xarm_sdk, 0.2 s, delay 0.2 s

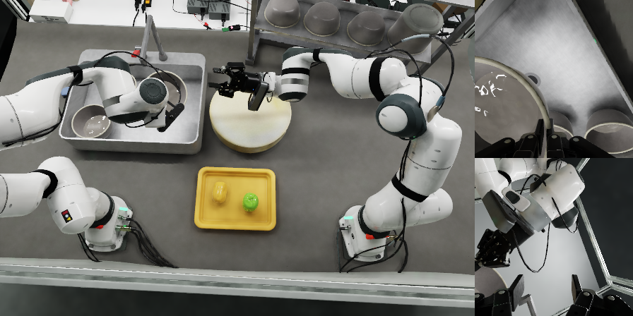R 420 101 383, -15 92 37, 34 -30 89, 60. L 366 337 255, 36 29 -89, -80 58 -13, 8. Camera -190 7 1220, 35 0 -94, 4 -100 1
right.set_servo_cartesian([419.8, 100.8, 382.6, 67.6, -15.5, -164.2])
right.set_gripper_position(573)
left.set_servo_cartesian([365.6, 337.2, 255.2, -171.4, 26.4, -121.9])
left.set_gripper_position(80)

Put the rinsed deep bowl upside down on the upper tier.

right.set_servo_cartesian([419.2, 100.6, 383.8, 67.0, -14.7, -164.4])
right.set_gripper_position(571)
left.set_servo_cartesian([361.7, 326.0, 274.6, -172.5, 48.4, -125.9])
left.set_gripper_position(0)
